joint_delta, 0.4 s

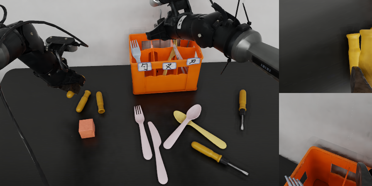R joints 27 131 -118 -1 18 0, 598 -10 174, 78 39 -49, 46 -89 1, 15. L joints -1 117 -93 -17 54 25, 471 236 74, 25 -23 -94, -39 -91 12, 17. Camera 22 38 557, 66 2 -75, -1 -100 -4

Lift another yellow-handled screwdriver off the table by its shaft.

R492437556476514548512 L492573477612459380483
